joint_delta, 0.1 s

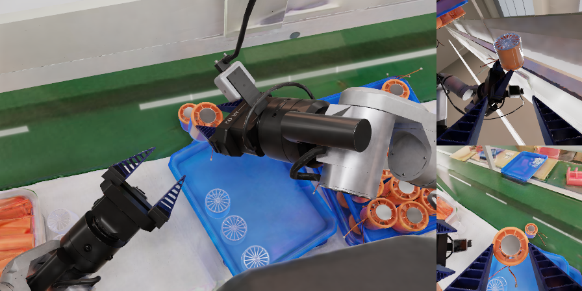R joints -47 -48 33 -130 -45 69 -52, 429 -16 299, 58 56 -59, 62 -78 -12, 54. L joints -40 57 -85 -86 48 -70 -72, 365 75 278, 48 -81 33, 74 57 34, 69. Camera 144 31 885, 37 -8 -93, -21 -98 0

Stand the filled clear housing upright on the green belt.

R587502533512621450509459 L556556547418451586671499
